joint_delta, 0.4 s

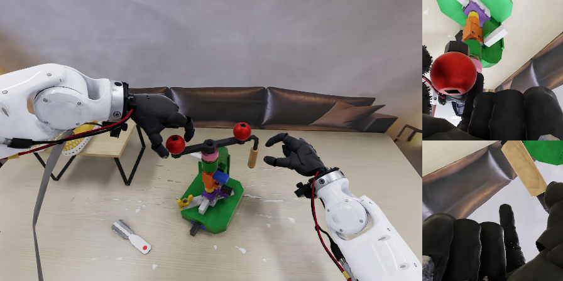R joints -87 -62 80 -86 -22 -21 -3, 528 -173 215, 24 96 -17, -97 24 0, 41, tips -50 -118 198, -29 -167 200, -42 -128 96, -29 -131 86, -8 -124 83. L joints 8 -35 -3 -97 11 -25 -19, 471 79 306, -33 -33 -89, 76 -65 -5, 53, tips -31 117 204, -19 180 192, -28 134 93, -16 135 89, 2 128 78. Camera 83 -17 686, 72 1 -69, 1 -100 -1

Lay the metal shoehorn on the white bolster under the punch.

R500500500500500500500502t501500500i500501500r500500500 L490501497498487499487506t498499500i499501500m500500500r500500500
